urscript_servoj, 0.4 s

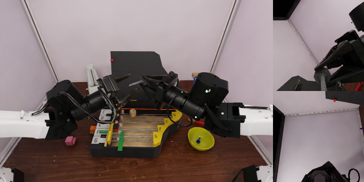R joints 64 71 51 27 12 94, 220 -37 367, 62 78 12, 0 15 -99, 31. L joints -60 81 48 52 9 34, 202 4 372, 33 -89 32, -68 -46 -57, 49. Camera -163 -8 630, 78 -1 -62, -2 -100 -1
servoj([1.1113, 1.2439, 0.8930, 0.4791, 0.2055, 1.6449]) # right
rq_move(172) # right
servoj([-1.0490, 1.4096, 0.8427, 0.9031, 0.1653, 0.5986]) # left
rq_move(122) # left

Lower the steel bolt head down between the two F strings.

rq_move(255) # right
servoj([-1.0626, 1.4416, 0.8762, 0.8908, 0.1589, 0.6009]) # left
rq_move(125) # left
